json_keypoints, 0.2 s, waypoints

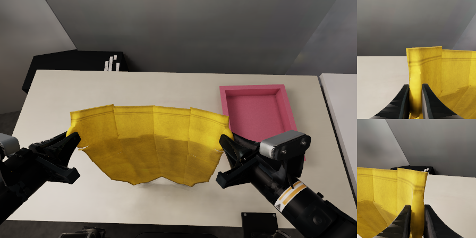R 213 -101 480, 76 53 -37, 41 -84 -36, 12. L 208 212 479, 83 -39 -39, -28 -91 29, 12. Camera 62 -5 887, 43 1 -90, 3 -100 0
{"right": {"points": [121.2, -164.7, 524.2, 206.1, -87.6, 485.5, 219.0, -114.1, 474.1]}, "left": {"points": [108.4, 258.7, 526.1, 203.9, 197.9, 483.4, 212.9, 226.7, 474.1]}}

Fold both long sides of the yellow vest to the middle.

{"right": {"points": [143.1, -159.2, 504.0, 229.0, -88.6, 457.7, 236.8, -105.5, 450.6]}, "left": {"points": [137.7, 259.5, 504.8, 232.4, 203.5, 455.7, 238.0, 221.8, 449.7]}}
